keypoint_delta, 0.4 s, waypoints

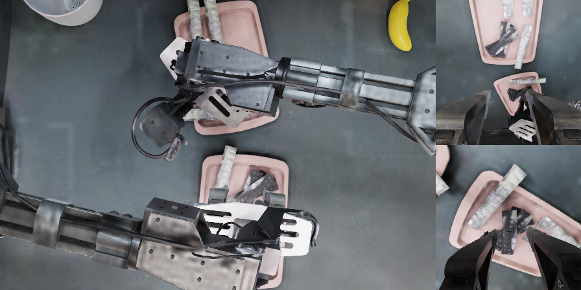R -34 795 131, 0 100 2, -70 -1 71, 35. L 15 672 -36, 2 96 27, -99 -1 10, 46. Camera 854, -3 100 5, 100 3 0

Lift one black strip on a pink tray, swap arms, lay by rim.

R500507500500499501507500496 L500501500493500501502501500
